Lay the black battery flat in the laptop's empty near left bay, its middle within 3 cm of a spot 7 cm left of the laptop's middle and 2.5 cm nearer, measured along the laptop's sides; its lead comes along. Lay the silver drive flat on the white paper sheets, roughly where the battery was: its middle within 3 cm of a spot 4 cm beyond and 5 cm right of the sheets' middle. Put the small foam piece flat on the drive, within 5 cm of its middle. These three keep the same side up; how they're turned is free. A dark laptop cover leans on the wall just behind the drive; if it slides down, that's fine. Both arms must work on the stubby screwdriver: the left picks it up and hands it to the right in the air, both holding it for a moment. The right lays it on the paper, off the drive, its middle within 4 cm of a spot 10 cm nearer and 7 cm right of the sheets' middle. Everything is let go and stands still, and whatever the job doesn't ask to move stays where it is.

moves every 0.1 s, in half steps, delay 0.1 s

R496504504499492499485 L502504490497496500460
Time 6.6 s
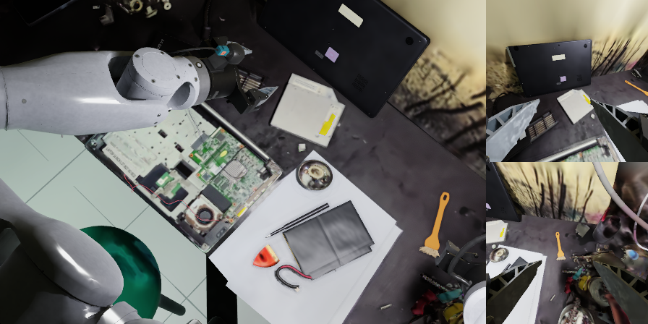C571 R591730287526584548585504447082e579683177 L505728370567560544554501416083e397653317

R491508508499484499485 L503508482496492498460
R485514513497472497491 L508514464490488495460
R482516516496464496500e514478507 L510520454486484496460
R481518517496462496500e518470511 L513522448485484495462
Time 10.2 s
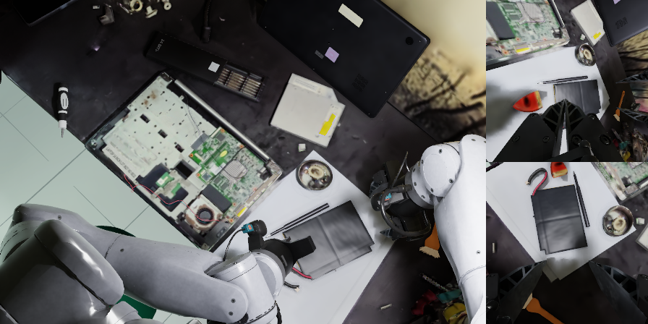C571 R559765313472596495473497596067e569671247 L520763299533584543583452529000e421714289

R496512501497490497500 L500516494497494500500
R499512499497488497500 L500516497496494498500e498508470
R497514500499488499500 L500516497496494498500e495508467
R497512500499488499500 L496516496494494500500
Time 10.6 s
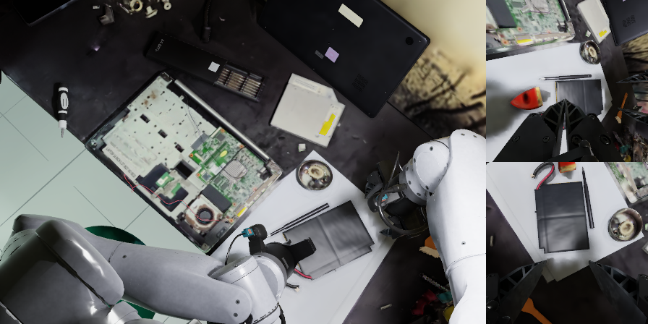C571 R559767314473596492465498594067e565672250 L520766298532585542582453533000e421715286

R497510500497490500500 L500512497496496498500
R497510500497492500500 L500512497497496500500
R497510500499492499500 L500512497497496500500
R496510498499492499500 L500510497497496500500e499506477
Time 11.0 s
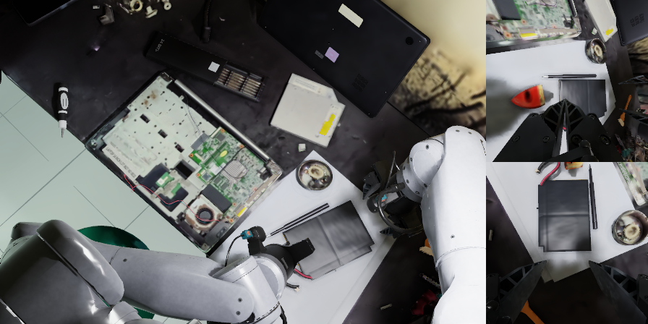C571 R559768314475596489459500591067e562674252 L520768297532586541580453536000e421716283

R497506500 L499506499e497504479
R499504499 L499504499
hold
hold
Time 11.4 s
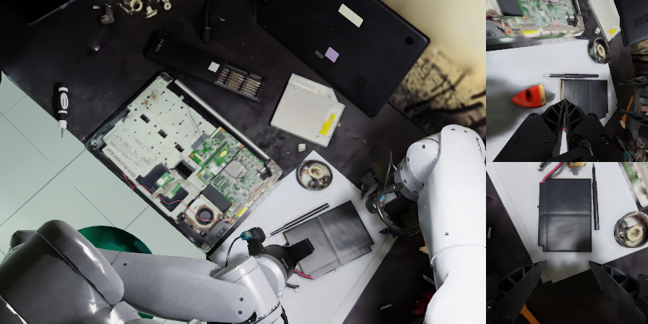C571 R559769314475596489457500590067e561674253 L520769298531586541580453537000e421717281

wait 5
R500504500 L499504499
R499508499 L496508498
R497510500 L495510497
R496510501 L493510498
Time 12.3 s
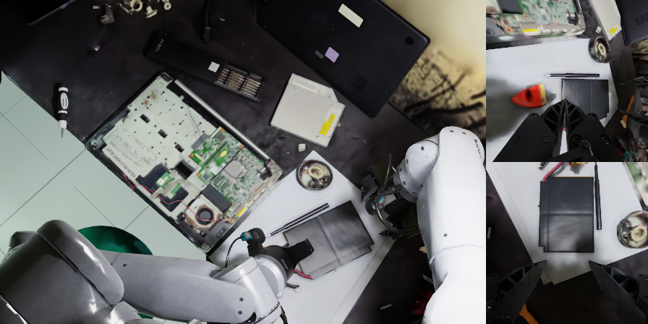C571 R559770313475596488457500590067e561675253 L520770297532586541580453537000e420716281

R497510503 L492510499
R497510503 L492510499
R496510501 L492510499
R496510501500502500500 L492512499499502501500e489498488
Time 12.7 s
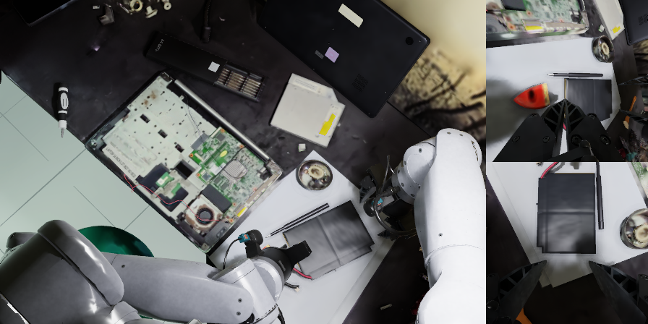C571 R558772313475596488457500590067e559676254 L519772297532586541580453537000e419716280

R497510500 L492512499e488498487
R499510501 L494512500
R499510501 L499510499
R497510503 L499510499
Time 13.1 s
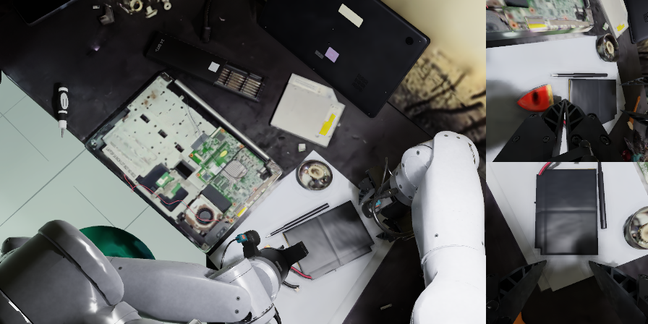C571 R558774313475596488458501591067e558678254 L518774297532586540580454537000e418716278

R497508503 L500508500
R497508503 L499508501
R498508504 L500508500
R497508503 L499510501
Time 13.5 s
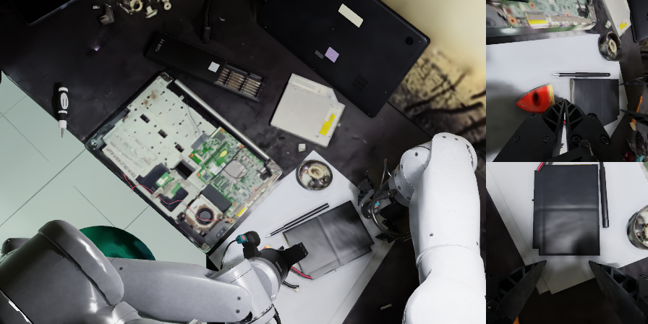C571 R558776313475596488458501591067e556679254 L518775297532586540580453537000e418716278

R500500500 L500500500
R500500500 L500500500
R500498500 L500498500
hold
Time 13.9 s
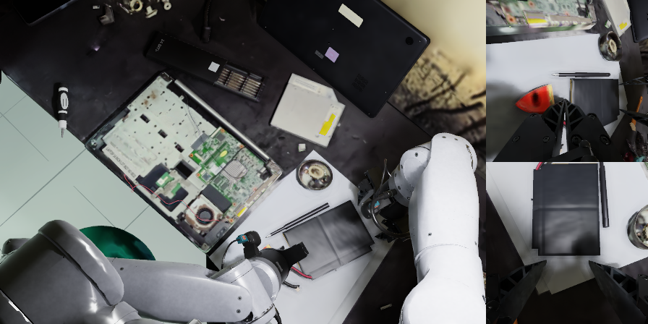C571 R558776313475596488458500591067e556679255 L518775297532586540580453537000e419716278

hold
hold
hold
R501502501
R501504501
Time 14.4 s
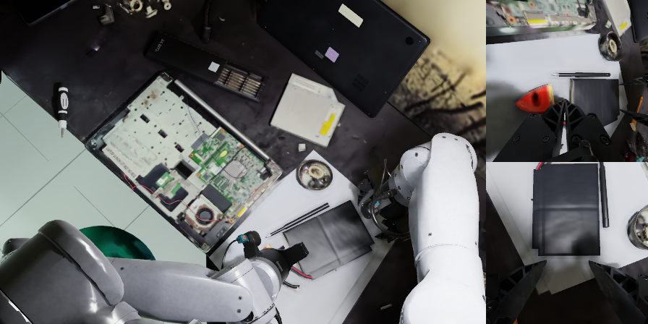C571 R558776313475596488458500591067e556679255 L518775297531586540580454537000e419716278

R500506500
R500500500
hold
hold
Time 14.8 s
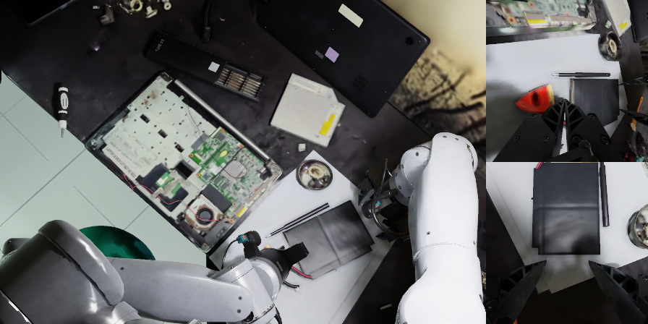C571 R559776313475596488458500591067e555679255 L518775297531586540580454537000e419716278

hold
R497498500 L501498501
R496496498 L504496502
R490496498 L507496505
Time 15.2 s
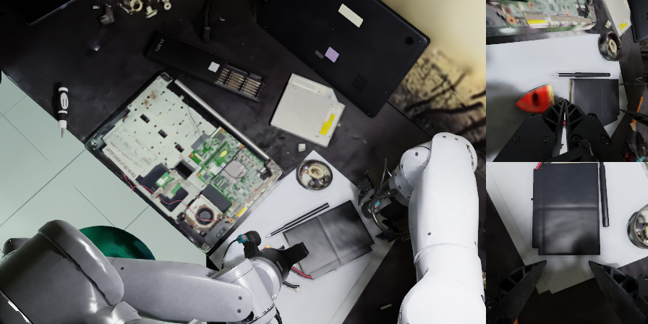C571 R558776313475596488458501591067e556679255 L518775297531586540581454537000e419716278

R487496498 L511498506
R487498501 L512500508
R489500499 L511500509
R487500501 L511496509
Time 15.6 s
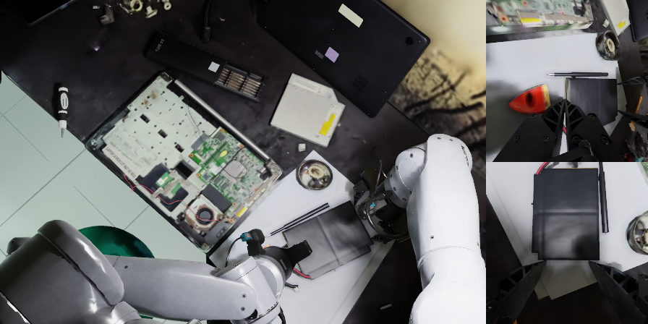C571 R556776312476596488459501591067e559678253 L519775297531587539581454537000e421717279

R484500500 L515492511
R480496502 L516484512
R476492503 L519476515
R476492503 L519474515
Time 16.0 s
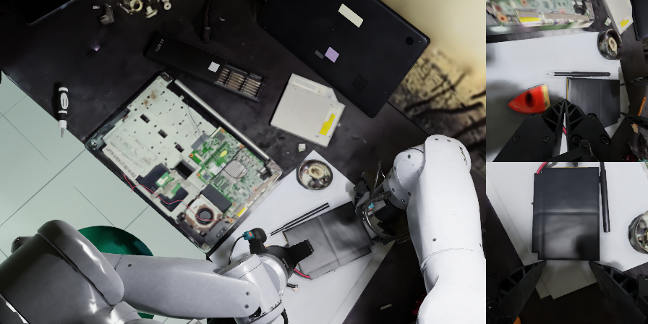C571 R556775312477597488459502591067e561677252 L519775298529588538582457538000e422717279

R473486503 L523462517505500493500e510506494
R467478502501496504500 L527448519505500493500e515506492
R467482502501496507500 L526456517503498492500
R467492502501496507500 L524470518505498490500
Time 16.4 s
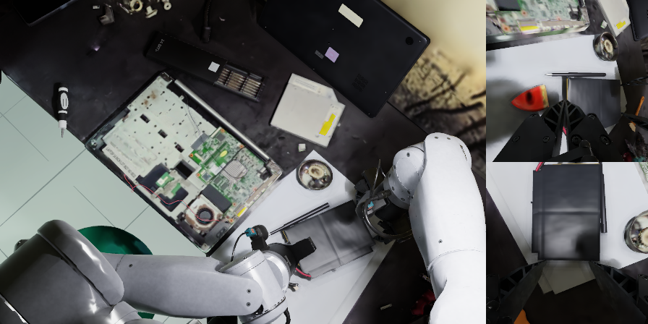C571 R557772312479597488459502591067e563675251 L520771298528589537583458538000e423718278

R464498502501496507500 L523478517505500490500
R464500502499496508500 L523478517506500492500
R464500502499496508500 L522478518506500492500
R464502502501496507500 L522478518506498492500
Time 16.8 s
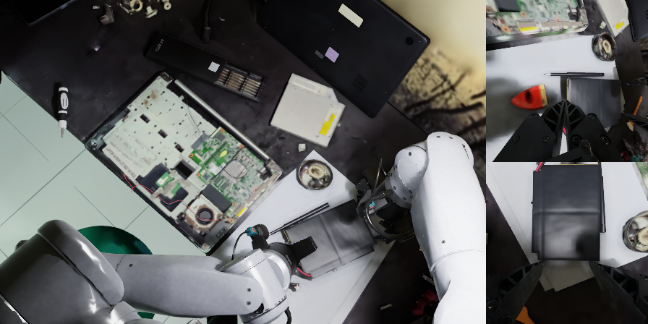C571 R557771312479597488460502591067e563674251 L520771298528589537583458538000e423718278

R464502502501496507500 L522478518506498492500
R464502502501496507500 L523478517505500490500
R464500502499496508500 L523478517505500490500
R464500502499496508500 L522478518508500491500
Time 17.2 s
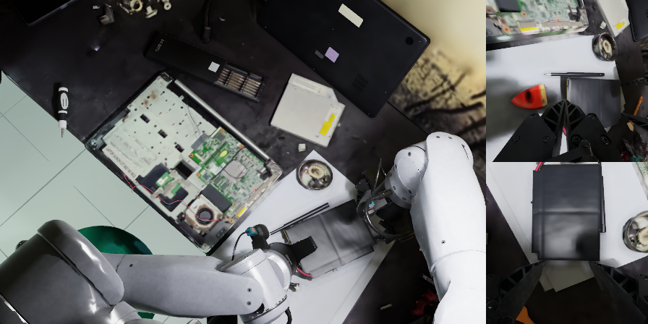C571 R557772312479597488460502591067e564674251 L520771298528589537583459538000e423718278

R464500502501496507500 L522478518508500491500
R463502503501496507500 L522480518506500492500
R463502503499496508500 L522480518506498492500
R463502503499496508500 L522480518506498492500
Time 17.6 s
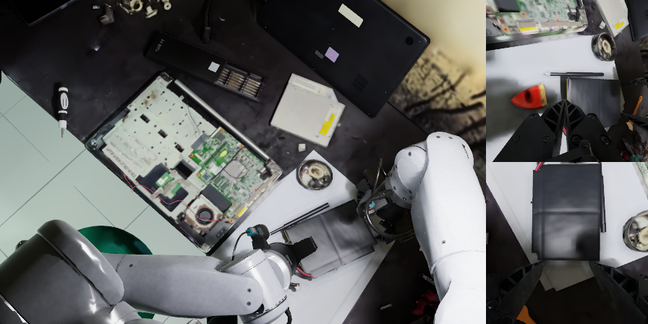C571 R557771312479597488460502591067e564674251 L520771298528589537582458538000e423718278

R463502501499496508500 L520480517506500492500
R463502501501496507500 L520480517506500492500
R463502501501496507500 L520480517506500492500
R462502502501496510500 L520480517506500492500
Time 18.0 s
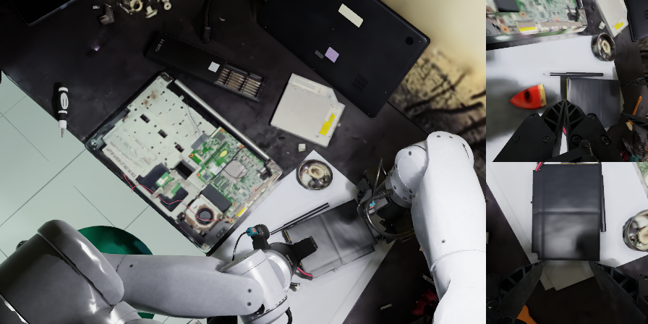C571 R557771312479597488460502592067e563674251 L520771298528589537582458538000e423718278

R462502502501496510500 L520480517506500492500
R463502503499496508500 L520480520506500492500
R463502503499496508500 L520480520506500492500
R462502502501496507500 L519480518506500492500
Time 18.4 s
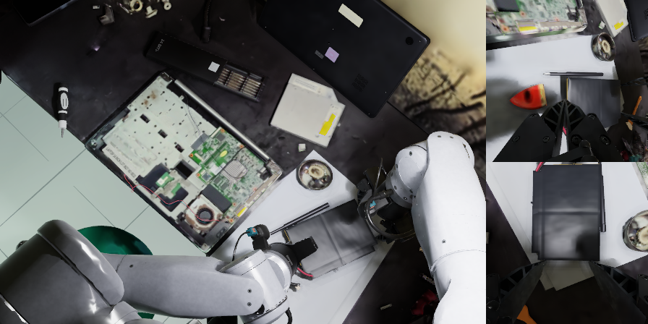C571 R557771312479597488459502591067e563674251 L520771298528589537582458538000e423718278

R462502502501496507500 L519480518506500492500
R463502501499496508500 L520480517506498492500
R464502502499496508500 L520480517505498490500
R463502501499496508500 L520480517505500490500
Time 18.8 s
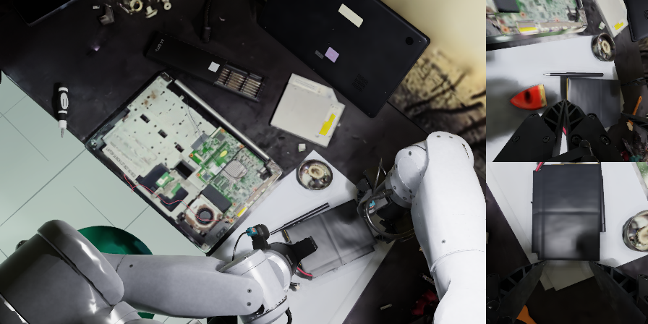C571 R557771312479597488460502591067e563674251 L520771298528588537582458538000e423718278

R462504502499496508500 L520480517506500492500
R462504502501496510500 L519480518506500492500
R462504502499496508500 L520480517506500492500
R463502501501496507500 L520480517505500493500
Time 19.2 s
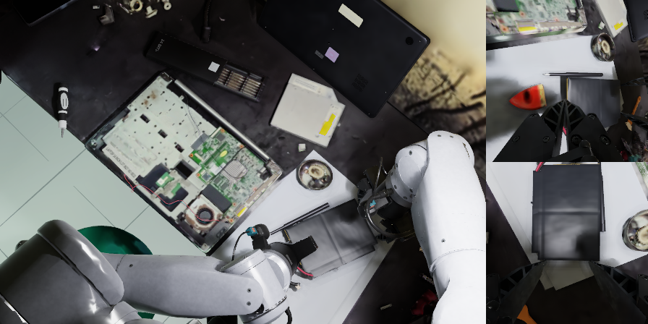C571 R557771312479597488460502591067e563674251 L520771298528588537582458538000e423718278

R462502502501496507500 L520480517506500492500
R463502501501496507500 L522478518506498492500
R464502502499496508500 L522478518506498492500
R464502502499496508500 L522478518506500492500
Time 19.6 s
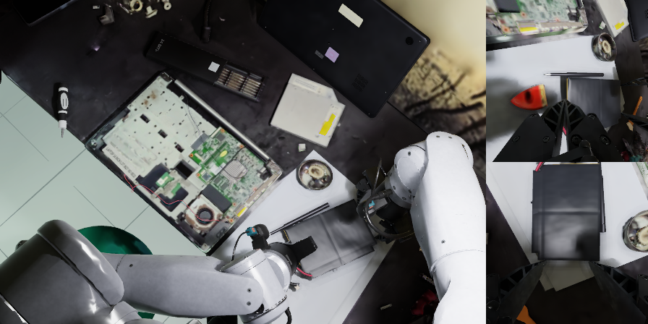C571 R557771312479597488460502591067e563674251 L520771298528589537582458538000e423718278

R464502502499496508500 L522480518506500492500
R463502501501496507500 L520480517506500492500
R463502501501496507500 L520480517505500490500
R463502501499496508500 L520480517505500490500
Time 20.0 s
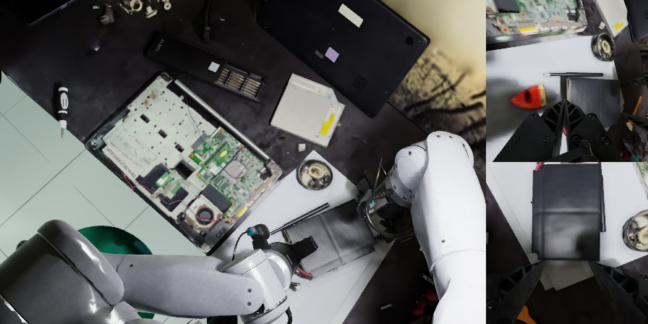C571 R557772312479597488460502592067e563674251 L520771298528589537582458538000e423718278

R463502503501496510500 L522480518506500492500
R463502503501496510500 L520480520506498492500
R462502502501496507500 L519480518506498492500
R462504502501496507500 L519480518506498492500
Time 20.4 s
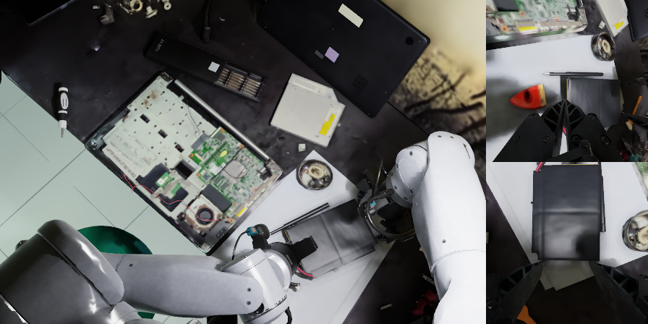C571 R557771312479597488460502592067e563674251 L520771298528589537582458538000e423718278

R462502502499496508500 L520480517506500492500
R463502501499496508500 L520480517506500492500
R463502501499496508500 L520480517506500492500
R463502501499496508500 L520480517506500492500
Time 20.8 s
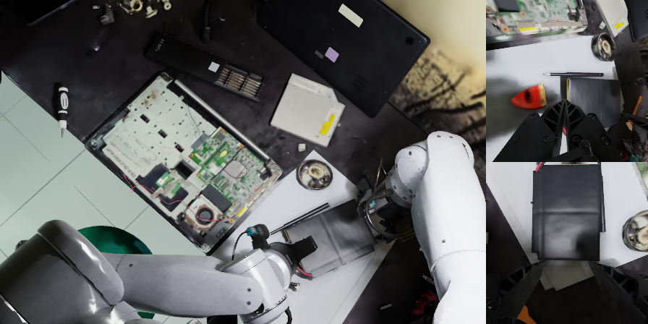C571 R557771312479597488460502592067e564674251 L520771298528589537582458538000e423718279

R463502501499496508500 L520480517506500492500
R460498503499500508500 L516474524506504492500
R457494503501504510500 L510470529506506492500
R448488508501510510500 L500466540506512492500
R445482511501514513500 L496462546508516491500
R437478519501518513500 L486462560508522491500
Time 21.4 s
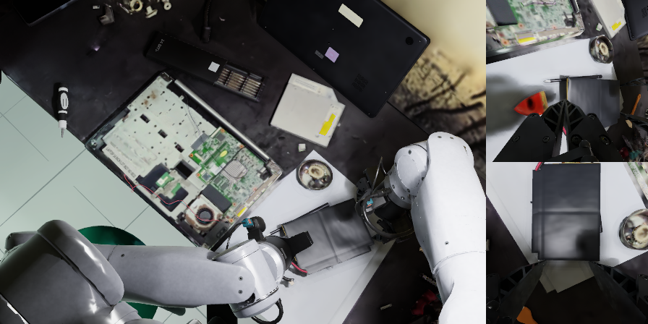C571 R555770312477597490468503595067e565673250 L517769302531589534585458531000e417714283

R431478524501522513500 L483462566505526490500
R424480532502524514500 L477466574506528492500
R423480534502524517500 L478468575506530492500
R428484527503518516500 L488474559505522493500
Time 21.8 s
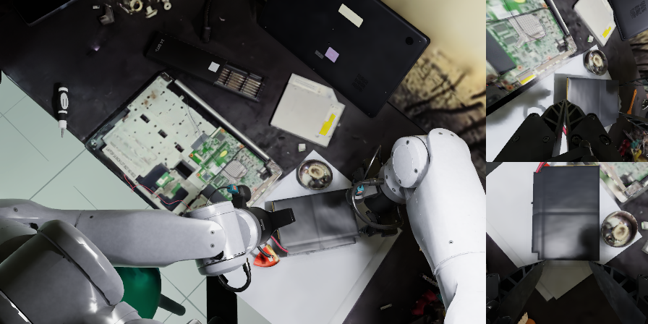C571 R550767316472596494488502599067e565673250 L510766313539588527589457513000e407704293

R426488528505518514500 L488476559505522493500
R422490529503524516500 L486480563503528492500
R425488529503518516500 L490480555503522492500
R422488529503518516500 L491484550502524493500
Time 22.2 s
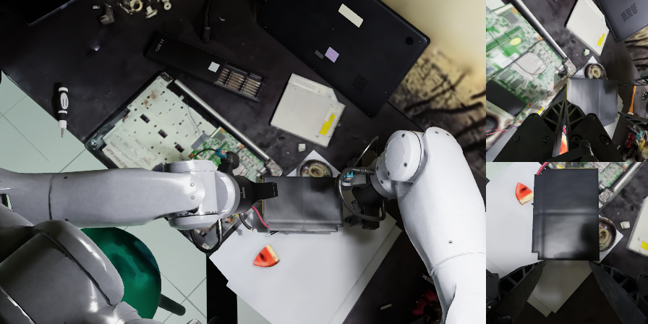C571 R544766321469595501505501600067e565674250 L504764324543588522590457498000e400693301

R416488532503524516500 L488486556502530493500
R422486529505516514500 L492486545500522494500
R419484529505516514500 L492488542499524493500
R412486533505524514500 L491488550498530491500
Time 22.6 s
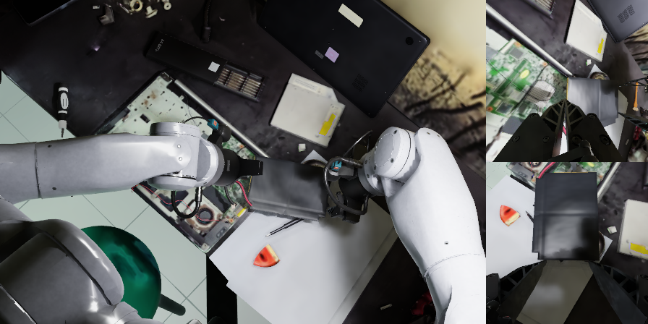C571 R537766324467594507523501597067e565676249 L499764335546588514588457481000e397684306

R419484529505518514500 L496486538498522494500
R416482526506518516500 L497486532496524493500
R406482530508526515500 L490486541496532490500
R418480525506516513500e494508502 L497488524496522493500
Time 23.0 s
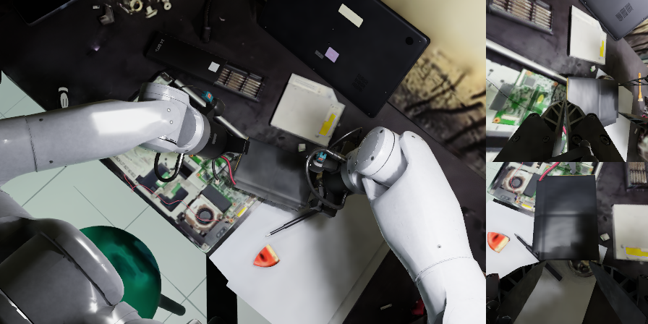C571 R528766329466593516542500591067e564678248 L493764347547588505583457464000e398679310

R416478523506516513500e493510501 L496490520496522493500
R405480525508524512500 L490490528495534491500
R388478527510528515500 L476492530493536493500
R388476524510526515500 L476494524492532491500e518486524
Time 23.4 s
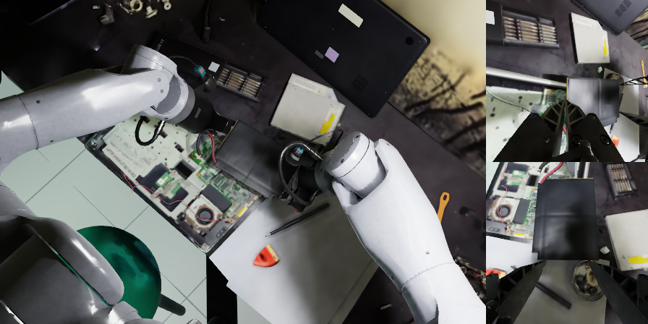C571 R517766332467591525559499581067e563683247 L485764356547588497574459448000e399677313

R417476518508514512500 L494494502491518492500e513484521
R415474519509510513500 L489494499492516494500
R404476521511514512500 L481492503493522493500
R415476519509508510500 L488494495492514494500
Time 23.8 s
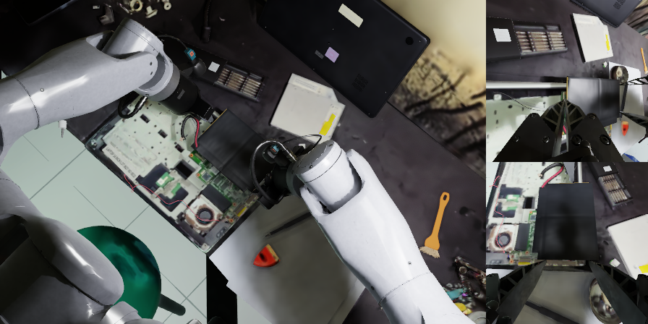C571 R508766333468590531569499573067e560689245 L479765361546588491567458439000e401675316

R415476516508506512500e474516510 L485496489492510494500
R404474518511508512500e465520509 L475494490492514491500e502476511
R420476515511504509500 L484496485491510492500e504480510
R417474515509502510500 L480498483492508494500
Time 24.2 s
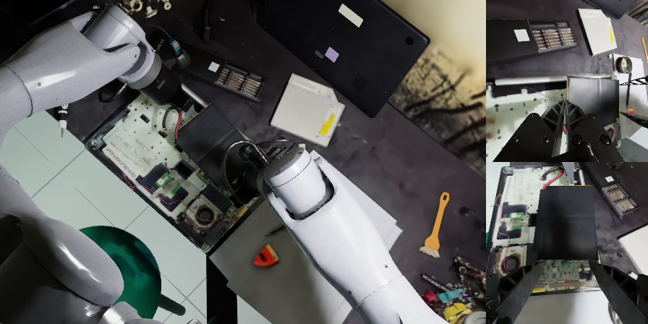C571 R495766334468588536575499566067e554694245 L469765364545588486563458434000e401671318

R408474517509502510500 L471494485493508493500
R392474520511498512500e456510520 L453498486492506494500
R392476520512498513500e457504524 L450502486492504494500
R395478523513496512500 L450504488492502494500
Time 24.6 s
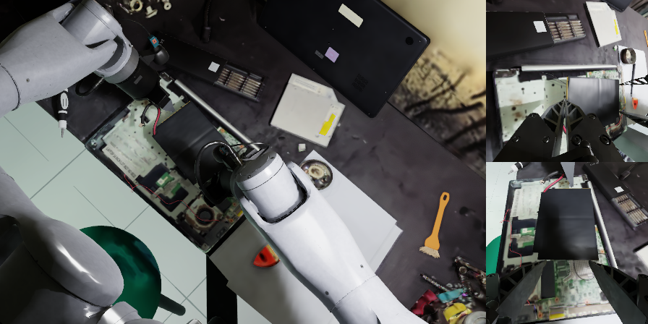C571 R483766336467585540577500564067e548698246 L457765367545588485560458432000e400667318

R401480524512496511500 L457506487492500494500
R425478518509496508500 L480504483493500493500
R432480517508496509500 L488504484493502493500
R437482519508498509500 L492504485492502491500
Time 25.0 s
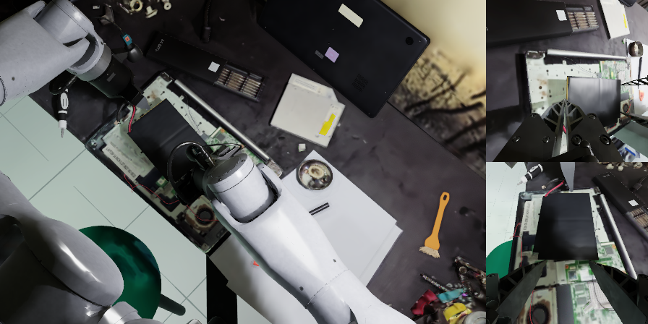C571 R472767338465583542576499565067e541699249 L447766368544588485561458432000e399665317

R439482519509498508500e472492520 L495506486492502491500
R446482518509498508500e479488519 L504506486493502493500
R455480518508496506500 L511504485493502493500
R459478517508496506500 L515504484494502490500
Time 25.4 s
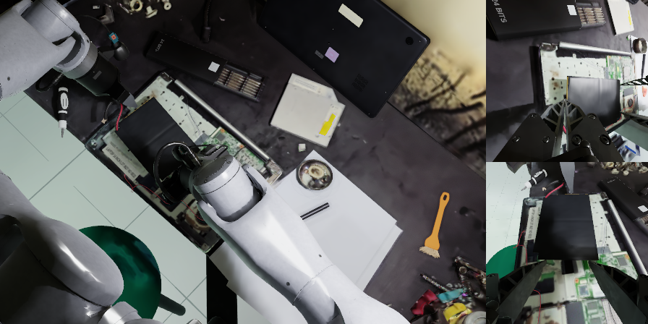C571 R466768339463582544576499565067e538698251 L441767370544589485561458433000e399666317

R462478515507498507500 L518504484494502490500
R462480515505498506500 L521504484493502493500
R465480515505498506500 L521504484493504493500
R464480513507498507500 L522504483492502491500
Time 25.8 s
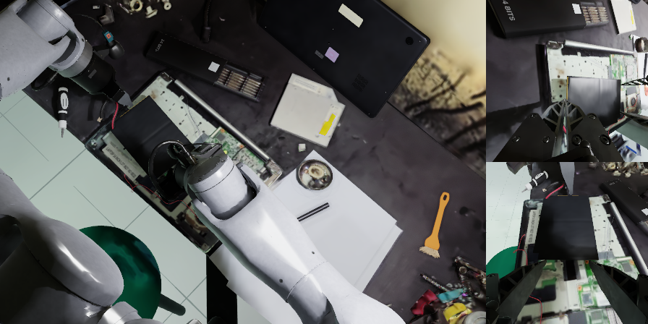C571 R464769340463582544576499565067e536698252 L438768371544589485561458432000e400668318

R465482515507498507500 L522504483494502490500
R467480514505498506500 L524504482495502491500
R470478511505498506500 L527502479493502493500
R471476510507496505500 L528500478492504491500
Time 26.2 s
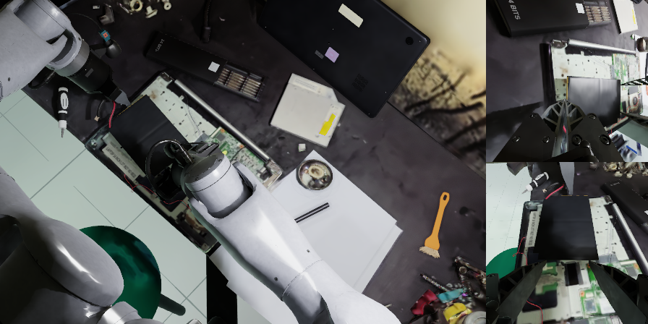C571 R463769341463581545576500565067e534698252 L437769371544589485561458433000e400669318

R474476510507496505500 L530500479494504490500
R474476510505498506500 L531500481494502490500
R474476510505498506500 L532500479495502491500
R474476510505498506500 L531500481495502491500
